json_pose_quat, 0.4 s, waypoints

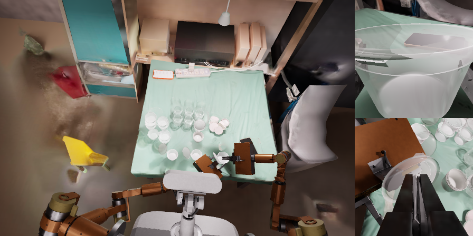R 394 -198 235, 11 76 -64, 94 12 31, 0. L 419 -198 110, 67 -70 -25, -73 -68 -5, 58. Camera 26 39 1441, 43 3 -90, 10 -100 2
{"right": {"position": [0.394, -0.198, 0.235], "rotation": [0.206, -0.547, -0.721, -0.373], "gripper": 0.000}, "left": {"position": [0.419, -0.198, 0.110], "rotation": [0.226, 0.717, -0.330, 0.571], "gripper": 0.058}}

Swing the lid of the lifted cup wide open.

{"right": {"position": [0.390, -0.226, 0.267], "rotation": [0.203, -0.545, -0.722, -0.375]}, "left": {"position": [0.417, -0.200, 0.114], "rotation": [0.229, 0.713, -0.333, 0.573], "gripper": 0.051}}
